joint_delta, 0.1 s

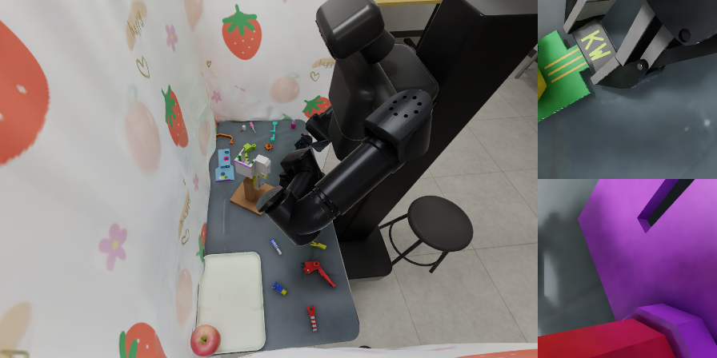R joints 32 -18 34 -115 -150 -27 -35, 169 19 21, 24 65 -72, -94 35 0, 38. L joints -65 27 -130 -128 -12 63 -46, 190 80 42, 0 1 -100, -65 76 1, 48. Camera 323 575 956, -5 -56 -83, -100 10 0

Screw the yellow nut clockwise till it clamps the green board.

R500500500500500500500462 L496499497499498497499456
